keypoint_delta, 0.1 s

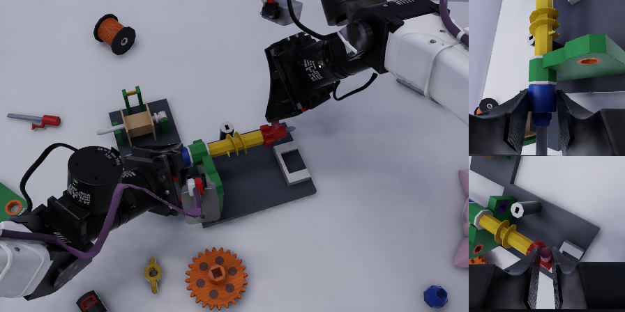R 90 592 395, -59 78 19, 68 35 65, 11. L -47 620 322, 70 36 62, 24 70 -68, 30. Camera 706, 5 88 47, 100 -5 0

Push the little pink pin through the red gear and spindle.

R501501498508505506493497491 L497507496490488517505530478
